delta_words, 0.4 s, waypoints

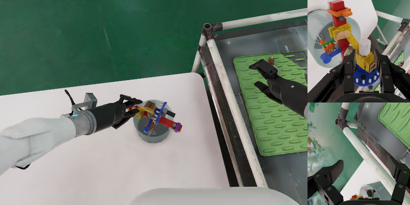R 317 681 390, -30 61 74, 51 75 -41, 75. L -57 804 335, 53 69 49, 31 -70 64, 32. Camera 1037, 0 92 40, 100 0 0

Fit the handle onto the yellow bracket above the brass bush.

R right 74 down 44 away 32 tipaway 10 ccw 1 tipright 23 open 1 L right 0 open 1
